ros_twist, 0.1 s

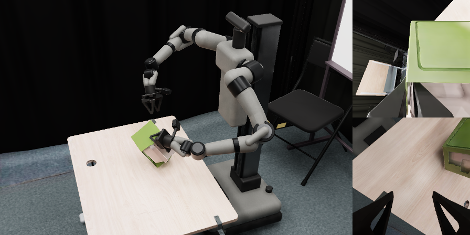R 363 -147 121, -2 48 -88, 67 66 35, 71. L 459 127 164, 50 -83 -26, -50 -4 -86, 7. Camera 846 1495 1245, -28 -77 -56, -94 34 0

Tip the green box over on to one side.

right_twist: {linear: {x: 0.040, y: 0.027, z: -0.008}, angular: {x: 0.29, y: 0.10, z: -0.42}}
right_gripper: {position: 0.066}
left_twist: {linear: {x: 0.026, y: 0.014, z: -0.013}, angular: {x: 0.08, y: -0.44, z: 0.61}}
left_gripper: {position: 0.000}
